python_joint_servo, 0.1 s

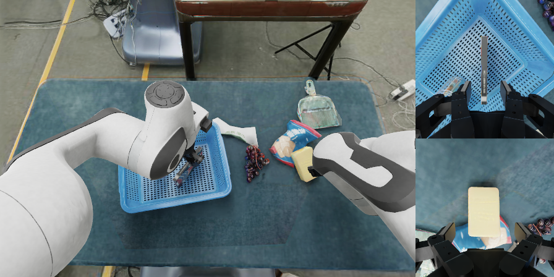R joints -7 2 -7 -146 29 157 66, 486 -359 134, 24 14 -96, -49 87 0, 85. L joints 2 4 -23 -133 1 136 -34, 477 63 168, -1 -1 -100, -55 -84 1, 42. Camera 234 -24 853, 41 3 -91, 4 -100 -1
right.servo_j([-0.117, 0.028, -0.124, -2.546, 0.514, 2.734, 1.146])
right.gripper.move(0.085)
left.servo_j([0.035, 0.064, -0.408, -2.322, 0.022, 2.379, -0.593])
left.gripper.move(0.042)

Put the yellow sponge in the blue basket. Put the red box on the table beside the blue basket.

right.servo_j([-0.114, 0.055, -0.116, -2.533, 0.542, 2.755, 1.131])
left.servo_j([0.028, 0.091, -0.409, -2.308, 0.057, 2.390, -0.631])
